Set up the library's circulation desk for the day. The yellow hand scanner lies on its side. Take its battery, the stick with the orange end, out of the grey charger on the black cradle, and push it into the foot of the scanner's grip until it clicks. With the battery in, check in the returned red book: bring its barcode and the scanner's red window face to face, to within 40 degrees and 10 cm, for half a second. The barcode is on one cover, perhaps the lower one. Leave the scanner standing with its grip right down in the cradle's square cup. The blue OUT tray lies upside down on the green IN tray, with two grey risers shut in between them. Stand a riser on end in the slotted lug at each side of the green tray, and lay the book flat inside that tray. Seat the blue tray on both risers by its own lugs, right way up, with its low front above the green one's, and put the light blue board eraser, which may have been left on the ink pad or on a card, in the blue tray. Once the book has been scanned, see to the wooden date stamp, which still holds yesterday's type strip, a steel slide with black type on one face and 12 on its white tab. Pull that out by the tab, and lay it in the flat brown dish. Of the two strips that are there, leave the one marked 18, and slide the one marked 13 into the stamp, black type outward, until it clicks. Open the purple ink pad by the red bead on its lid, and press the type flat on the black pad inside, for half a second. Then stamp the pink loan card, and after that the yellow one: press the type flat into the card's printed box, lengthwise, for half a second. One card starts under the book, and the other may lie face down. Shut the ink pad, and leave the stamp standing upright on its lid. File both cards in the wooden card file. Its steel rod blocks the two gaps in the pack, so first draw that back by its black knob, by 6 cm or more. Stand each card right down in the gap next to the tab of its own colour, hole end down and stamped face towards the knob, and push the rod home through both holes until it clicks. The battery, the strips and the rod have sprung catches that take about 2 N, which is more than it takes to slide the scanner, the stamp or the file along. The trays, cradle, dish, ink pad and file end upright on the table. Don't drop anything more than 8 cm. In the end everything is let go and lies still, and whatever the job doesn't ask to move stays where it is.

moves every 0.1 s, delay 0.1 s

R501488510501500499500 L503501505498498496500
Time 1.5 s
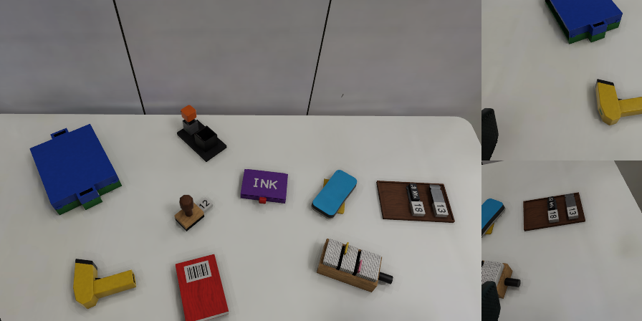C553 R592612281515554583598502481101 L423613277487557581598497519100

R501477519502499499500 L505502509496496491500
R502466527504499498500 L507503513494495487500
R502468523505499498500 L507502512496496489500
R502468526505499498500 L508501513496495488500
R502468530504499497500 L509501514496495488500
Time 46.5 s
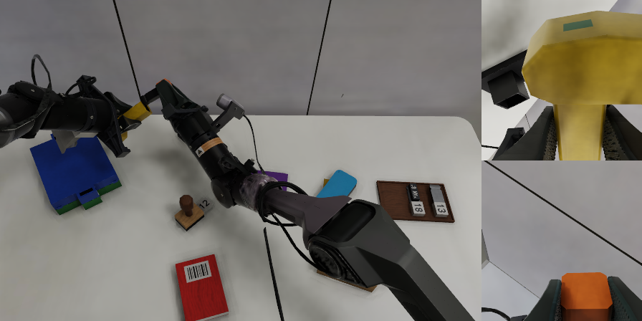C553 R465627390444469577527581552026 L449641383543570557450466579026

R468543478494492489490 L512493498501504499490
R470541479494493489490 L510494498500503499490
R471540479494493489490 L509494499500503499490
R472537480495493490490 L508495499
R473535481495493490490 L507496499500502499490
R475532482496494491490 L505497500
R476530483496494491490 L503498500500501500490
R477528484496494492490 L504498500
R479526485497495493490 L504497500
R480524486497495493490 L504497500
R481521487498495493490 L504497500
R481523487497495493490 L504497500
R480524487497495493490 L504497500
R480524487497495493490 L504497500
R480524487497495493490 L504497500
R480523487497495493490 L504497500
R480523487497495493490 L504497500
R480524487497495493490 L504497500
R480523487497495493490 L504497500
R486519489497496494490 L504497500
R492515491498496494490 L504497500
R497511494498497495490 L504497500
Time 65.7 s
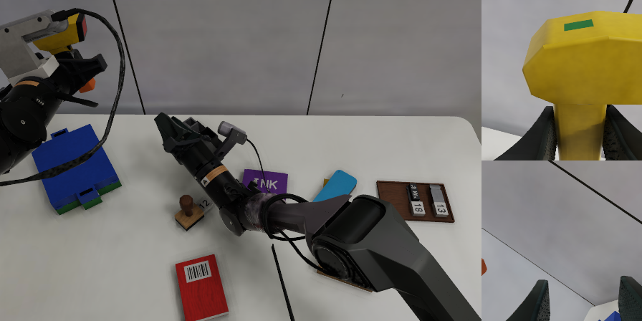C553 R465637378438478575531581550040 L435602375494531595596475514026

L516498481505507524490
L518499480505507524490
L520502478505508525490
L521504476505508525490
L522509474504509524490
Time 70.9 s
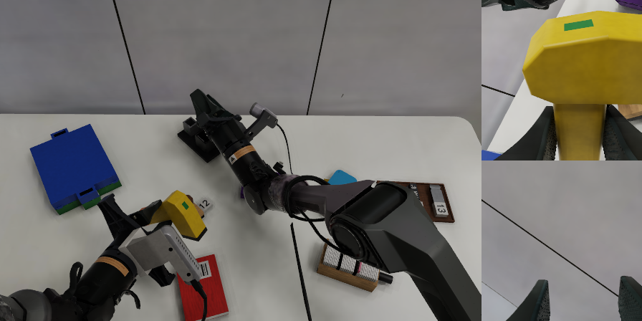C553 R483635392448476582537581546040 L470644330529538588553570452026

R525495516501505501500 L518474516504503489490
R526496515501505501500 L519474517504504489490
R529495517501505501500 L521472520504504487490
R534494519502506501500 L525467525504505485490
R528495515501505501500 L519476518503504489490
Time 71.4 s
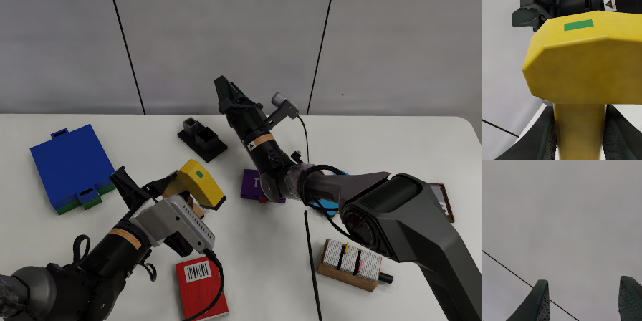C553 R495633400455475586540580544040 L479634338539527588563562454026

R530494515501505501500 L519480520501505490490
R531493515502506502500 L521482524500506489490
R535493517502506502500 L525478529500508486490
R527495513501505501500 L518482521500506490490
R530495513501505501500 L517486524499507491490
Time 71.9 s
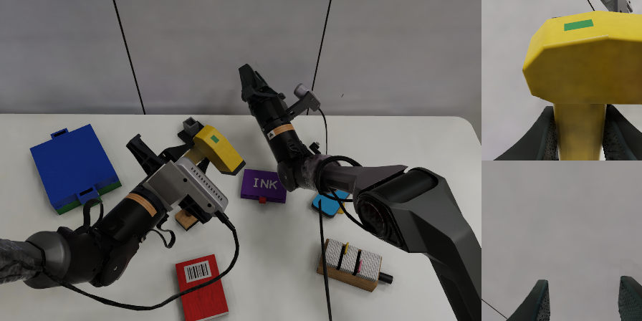C553 R507632407463474589543580542040 L487626348549518585569552450026

R533493514502506501500 L517489531497507490490
R537493515502507502500 L520489537496509488490
R528494512501505501500 L514491526497507492490
R517495507501503501500 L508496528496507494490
R506495502 L504501534494507494490
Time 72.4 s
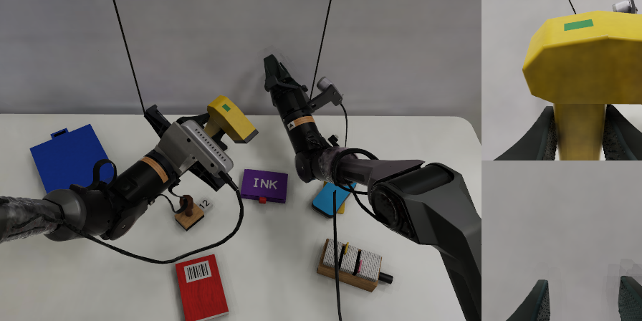C553 R520631412470473591546580539040 L494623359559514579570539441026

R502497501 L504503542493508493490
R500497500 L502502531494505495490
R500498500 L497508528493504498490
R500498500 L493514529492503499490
R500498500 L490519533491503500490
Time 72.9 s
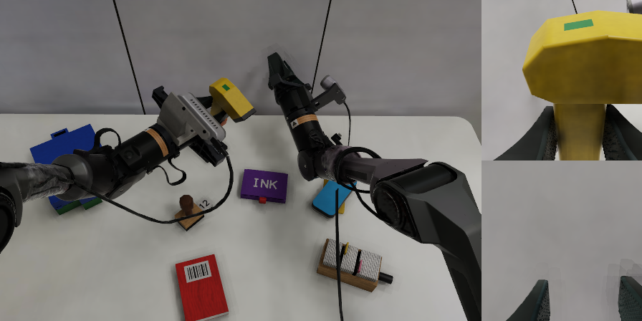C553 R521630412471473592547580539040 L494627372567517572567528431026

L490514526493501500490
L487517523493500501490
L486517521493500501490
L487518521493500501490
L487516519494499501490
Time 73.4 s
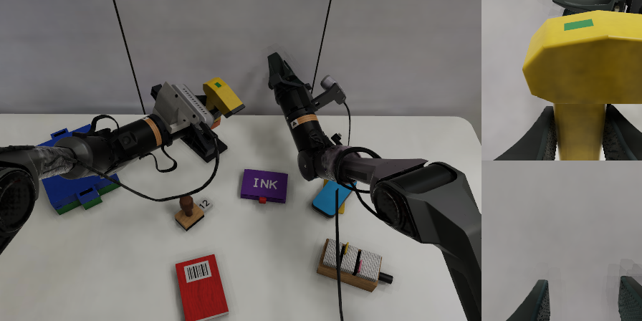C553 R521630412471472592546580539040 L490637381569526568565519426026

L490509515497499501490
L492506511
L495505508500499501490
L496504507
L497502507
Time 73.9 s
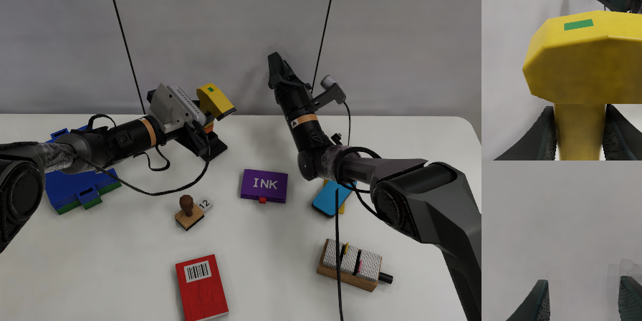C553 R521630412471472591546580539040 L486644385568531566565514426026

L497501507501499500490
L497500507
L497499507
L497498506502499500490
L498495505
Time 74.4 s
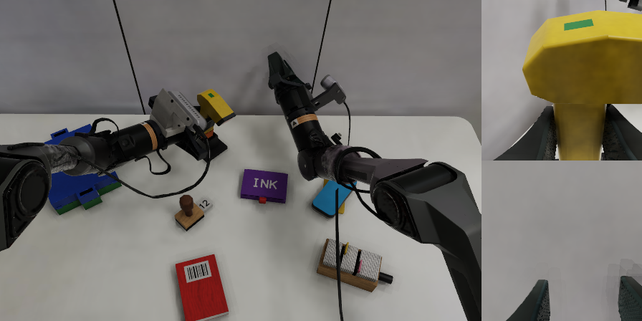C553 R521630412471472591546580539040 L486648385568532565565513425026

L498492505
L498490505503499500490
L498490505503499500490
L499490505503499500490
L499490505503499500490
L499491505
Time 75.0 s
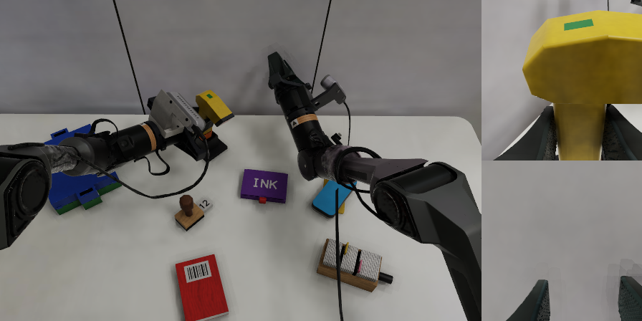C553 R521630412471472591546580539040 L485649386568533566566513426026

L499493504
L499494503
L499496501
L499497501
hold
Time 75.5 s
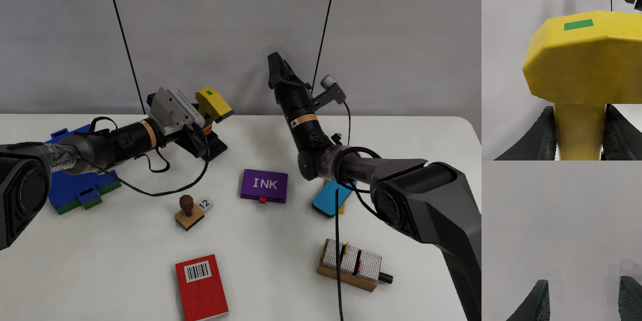C553 R521630412471472591546580539040 L485647387568531567566514426026

hold
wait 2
R497494497503496494500
R494489494507493487500
R491486489509489482500
R492489487510489478500
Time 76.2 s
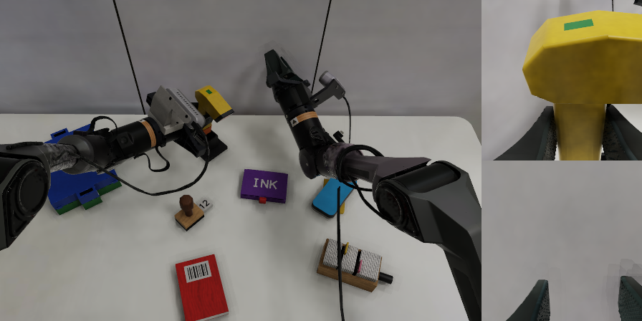C553 R518627411464470589548575545040 L485647387568531567566515426026

R492494485510489477500
R491498484509488477500
R491501482509488477500
R492504481509488476500
R493507479509488476500
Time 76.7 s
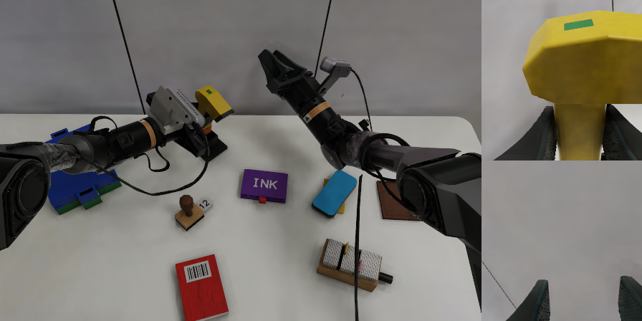C553 R515621405442471576556553563040 L485647387567531567566515426026

R494509478509488477500
R496512477508488477500
R497514476508488477500
R499517475508488477500
R501519475507488477500
